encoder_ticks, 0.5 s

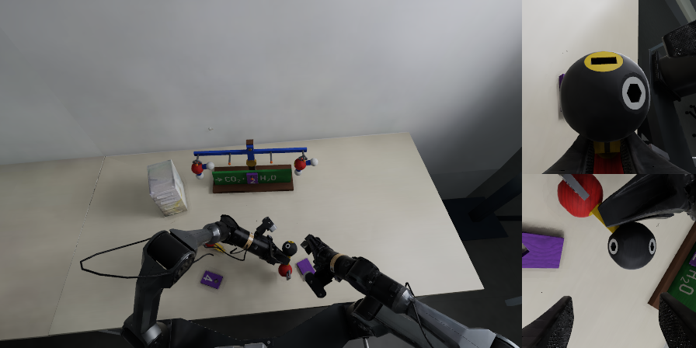R joints 39 47 -19 -8 28 -84, 175 -178 145, 53 34 -77, 59 51 63, 64. L joints -41 124 -62 93 -58 -96, 186 -102 77, -33 -80 -50, -68 -16 72, 19. Camera -87 -25 983, 56 -3 -83, -9 -100 -3
2488,2584,1832,1955,2370,1089,64,1582,3461,1346,3104,1385,953,19

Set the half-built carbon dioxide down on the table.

2437,2602,1864,1823,2195,1318,64,1659,3400,1439,3080,1418,1247,0
